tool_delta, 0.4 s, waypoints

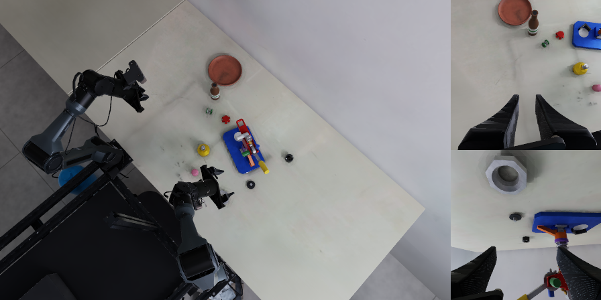R -5 1213 211, 64 72 28, -41 1 91, 81. L -291 1074 502, 40 88 24, 51 0 -86, 23. Camera 1337, 0 96 27, 100 0 0

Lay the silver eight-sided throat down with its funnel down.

R586472513500498500501 L500500500500500500499
